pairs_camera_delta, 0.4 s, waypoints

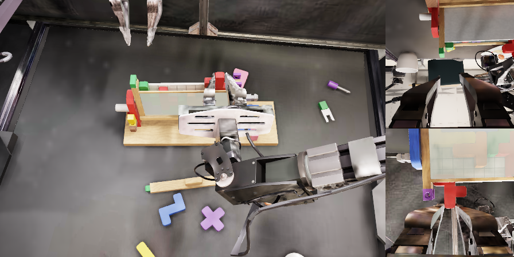R 49 -87 601, -3 -73 69, -100 1 -3, 16. L -95 -156 585, 1 97 25, 100 0 -5, 27. Camera 699, -1 -43 -90

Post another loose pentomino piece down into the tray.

R: position x=+2 y=+10 z=+19 rotation rx=-1.3 ry=+0.8 rz=-0.4 grip=-16 | L: position x=+0 y=+0 z=+0 rotation rx=-0.1 ry=+0.0 rz=+0.0 grip=+1
